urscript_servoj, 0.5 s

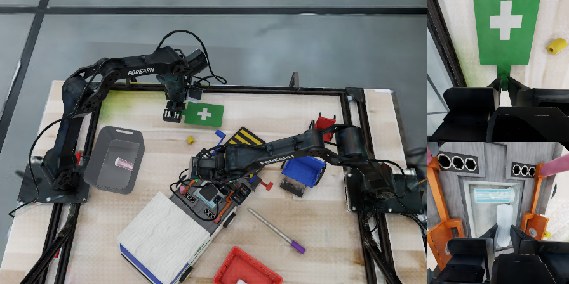R joints 3 126 92 -43 10 -52, 17 8 43, 17 23 -96, 59 76 28, 20. L joints 42 126 96 -59 0 46, 264 138 46, -1 0 -100, -99 11 1, 9. Camera -309 -5 1013, 42 2 -91, 3 -100 -1
servoj([0.0605, 2.2007, 1.6138, -0.7585, 0.1732, -0.9035]) # right
rq_move(191) # right
servoj([0.7273, 2.2004, 1.6708, -1.0363, -0.0006, 0.8002]) # left
rq_move(226) # left

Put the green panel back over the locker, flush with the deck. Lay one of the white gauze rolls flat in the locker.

servoj([0.0603, 2.2168, 1.5991, -0.7312, 0.1706, -0.9035]) # right
rq_move(153) # right
rq_move(255) # left
